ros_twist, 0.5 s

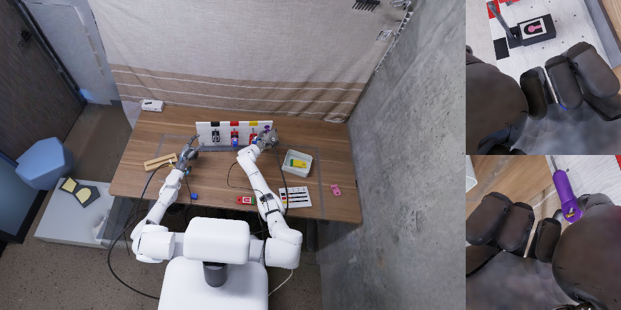R 765 -204 189, 83 9 -55, -11 99 -1, 23, tips -21 -148 234, -18 -175 234, -4 -138 138, 19 -142 130, 32 -145 124. L 662 175 180, 44 -88 18, 83 33 -45, 94, tips -62 117 230, -64 226 227, -18 138 131, 4 142 127, 23 145 123. Camera -184 -41 1394, 54 2 -84, 7 -100 2

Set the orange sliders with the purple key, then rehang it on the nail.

right_twist: {linear: {x: -0.026, y: -0.004, z: 0.010}, angular: {x: -0.01, y: 0.00, z: 0.00}}
right_gripper: {position: 0.000}
right_thumb: {thumb_x: 0.000, thumb_y: 0.000, thumb_z: 0.000}
right_index: {index_x: 0.000, index_y: 0.000, index_z: 0.000}
right_middle: {middle_x: 0.000, middle_y: 0.000, middle_z: 0.000}
right_ring: {ring_x: 0.000, ring_y: 0.000, ring_z: 0.000}
right_little: {little_x: 0.000, little_y: 0.000, little_z: 0.000}
left_twist: {linear: {x: 0.000, y: 0.000, z: 0.000}, angular: {x: 0.00, y: 0.00, z: 0.00}}
left_gripper: {position: 0.094}
left_thumb: {thumb_x: 0.000, thumb_y: 0.000, thumb_z: 0.000}
left_index: {index_x: 0.000, index_y: 0.000, index_z: 0.000}
left_middle: {middle_x: 0.000, middle_y: 0.000, middle_z: 0.000}
left_ring: {ring_x: 0.000, ring_y: 0.000, ring_z: 0.000}
left_little: {little_x: 0.000, little_y: 0.000, little_z: 0.000}
